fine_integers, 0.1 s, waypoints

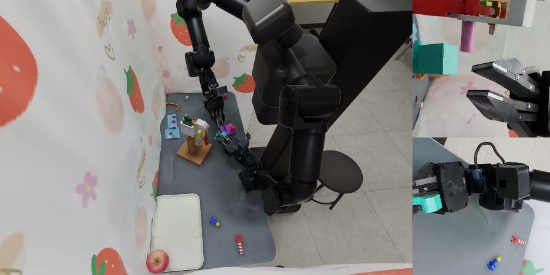R 203 -2 223, -21 68 -70, 93 35 7, 19. L 203 11 135, 62 -78 8, -78 -62 9, 7. Camera 323 575 956, -5 -56 -83, -100 10 0
20344,-168,22305,-13626,-20331,-6500,1895,20257,1147,13544,16131,-6909,16851,709

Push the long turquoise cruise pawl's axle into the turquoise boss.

19086,1016,20771,-15250,-19280,-8203,1744,19665,4295,15109,17225,-4441,17416,0
